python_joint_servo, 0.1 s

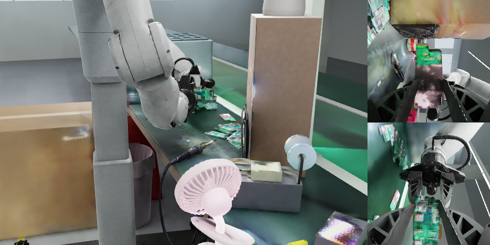R joints -78 -45 8 -97 -63 10 -30, 256 73 134, 50 86 -7, 4 6 100, 38. L joints 63 -42 -16 -65 -86 43 -72, 279 81 133, -9 -99 -4, 1 -4 100, 38. Camera -35 -1157 450, 20 93 -31, 98 -21 0
right.servo_j([-1.369, -0.786, 0.148, -1.693, -1.108, 0.176, -0.532])
right.gripper.move(0.038)
left.servo_j([1.097, -0.741, -0.271, -1.128, -1.504, 0.743, -1.253])
left.gripper.move(0.038)

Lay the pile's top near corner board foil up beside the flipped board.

right.gripper.move(0.029)
left.servo_j([1.097, -0.740, -0.271, -1.129, -1.505, 0.743, -1.251])
left.gripper.move(0.029)
